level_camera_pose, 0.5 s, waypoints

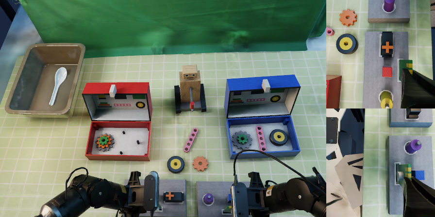R 134 766 129, -43 90 3, 3 -2 100, 4. L -101 769 139, 45 90 1, -3 3 -100, 5. Camera 851, -7 87 49, 100 8 0
R534692282457590503503498600004 L475692285545590501497503400005

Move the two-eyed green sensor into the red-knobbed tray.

R533693282456590504503497600000 L474694284543590500496501400000
